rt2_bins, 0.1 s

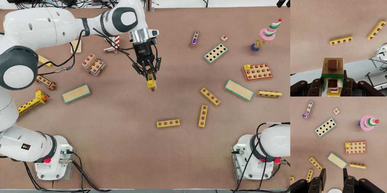R 513 -526 477, -10 0 -99, 8 -100 -1, 36. L 300 4 250, -69 -26 -68, 10 -96 27, 32. Camera -89 23 1038, 35 1 -94, 0 -100 -1

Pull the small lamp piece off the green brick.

0 129 138 125 129 130 132 156 125 125 126 129 133 133 255
